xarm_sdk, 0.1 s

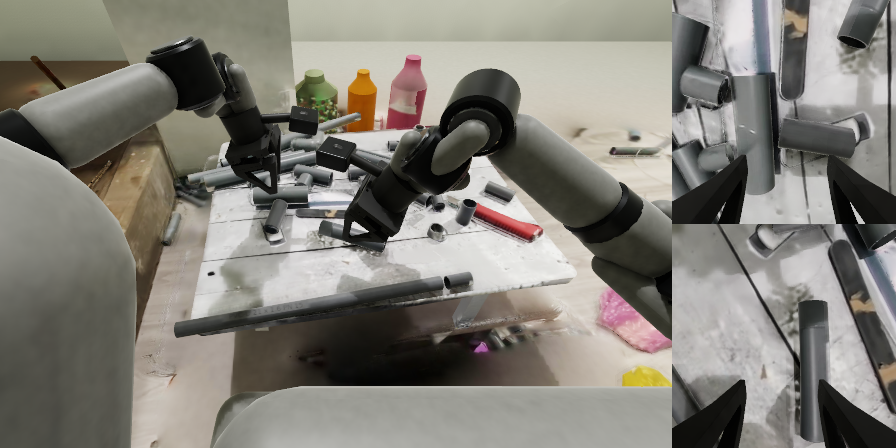R 414 28 72, 18 46 -87, 93 -38 0, 45. L 518 166 81, 1 -26 -97, -100 -2 0, 50. Base. Camera 64 58 440, 69 0 -72, 0 -100 0
right.set_servo_cartesian([414.4, 27.8, 72.5, -179.8, -29.6, 67.8])
right.set_gripper_position(428)
left.set_servo_cartesian([517.8, 165.8, 80.9, -179.7, -15.0, -88.8])
left.set_gripper_position(470)
base.move(0.0, 0.0, 0.0)

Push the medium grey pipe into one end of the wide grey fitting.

right.set_servo_cartesian([414.2, 27.8, 72.4, -179.7, -29.7, 67.7])
right.set_gripper_position(442)
left.set_servo_cartesian([517.9, 165.8, 81.0, -179.6, -15.0, -88.8])
left.set_gripper_position(474)
base.move(9.5, 0.0, 0.0)
